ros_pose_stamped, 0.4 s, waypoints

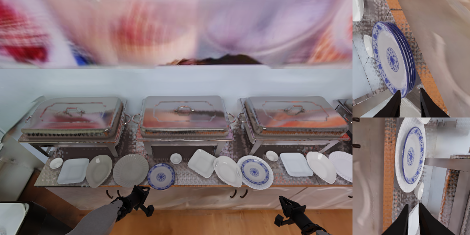R 417 -454 90, 89 20 -40, 39 9 91, 12. L 469 206 58, 60 -47 -65, -51 40 -76, 23. Base. Camera 159 62 980, 66 -1 -75, 0 -100 0
right_pose: {position: {x: 0.4166, y: -0.4537, z: 0.0896}, orientation: {x: 0.523, y: 0.655, z: 0.427, w: 0.340}}
right_gripper: {position: 0.0120}
left_pose: {position: {x: 0.4691, y: 0.2057, z: 0.0583}, orientation: {x: -0.396, y: 0.816, z: -0.379, w: 0.184}}
left_gripper: {position: 0.0229}
base: {forward: 0.0000, left: 0.0000, turn_left: 0.000}

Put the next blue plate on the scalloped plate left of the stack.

right_pose: {position: {x: 0.4166, y: -0.4537, z: 0.0896}, orientation: {x: 0.523, y: 0.655, z: 0.426, w: 0.340}}
right_gripper: {position: 0.0123}
left_pose: {position: {x: 0.4682, y: 0.2066, z: 0.0567}, orientation: {x: -0.397, y: 0.818, z: -0.375, w: 0.182}}
left_gripper: {position: 0.0264}
